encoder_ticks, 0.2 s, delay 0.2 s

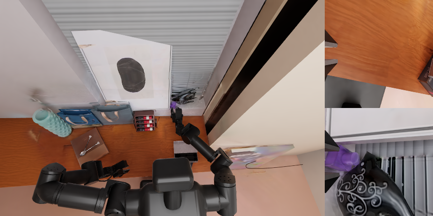R joints -27 -22 48 -87 -48 17 -40, 610 -91 203, 93 5 -37, 6 -100 0, 34. L joints 37 109 -32 -127 39 -4 1, 183 293 133, 18 -49 -85, -94 -33 -1, 19. Camera 52 33 1358, 45 -2 -90, -5 -100 -1
1737,1793,2591,1058,1503,2237,1591,34,2474,3291,1686,602,2491,2002,2057,19

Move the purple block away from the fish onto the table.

1684,1837,2594,1170,1516,2222,1659,35,2474,3291,1686,602,2491,2002,2057,20
